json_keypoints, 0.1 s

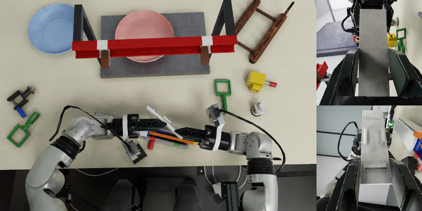R 275 -72 115, 18 98 5, 12 3 -99, 34. L 292 -28 118, 8 -100 -2, 12 3 -99, 34. Camera 136 -21 830, 28 1 -96, 2 -100 0
{"right": {"points": [253.2, -189.5, 109.3, 271.6, -72.3, 141.7, 277.9, -70.9, 88.4]}, "left": {"points": [282.9, 92.0, 120.4, 295.6, -26.9, 91.6, 289.3, -28.3, 144.8]}}

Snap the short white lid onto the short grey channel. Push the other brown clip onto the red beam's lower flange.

{"right": {"points": [253.3, -189.5, 109.6, 273.6, -71.8, 125.0, 275.9, -71.3, 105.1]}, "left": {"points": [282.8, 92.0, 120.0, 293.5, -27.4, 107.9, 291.1, -27.9, 127.8]}}
